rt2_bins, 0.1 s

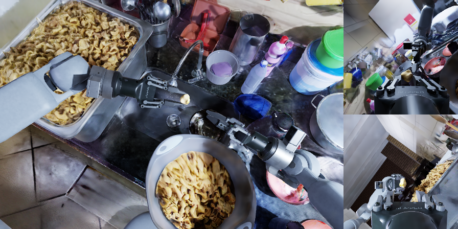R 479 96 364, 0 98 20, 60 16 -78, 51. L 478 182 385, 36 -90 -24, -75 -13 -65, 29. Camera 219 84 926, 35 17 -92, 47 -88 1

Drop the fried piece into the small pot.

0 128 138 130 130 129 128 130 128 128 128 128 128 128 191
